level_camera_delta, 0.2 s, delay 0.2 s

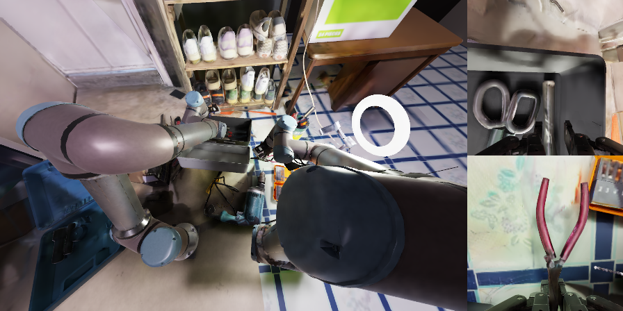R 138 714 366, -24 97 -1, 2 -1 -100, 13. L -182 691 621, 5 94 35, 12 -35 93, 29. Camera 770, -2 88 47, 100 3 0

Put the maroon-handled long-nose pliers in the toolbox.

R500461502501500500487 L500473500500500500500
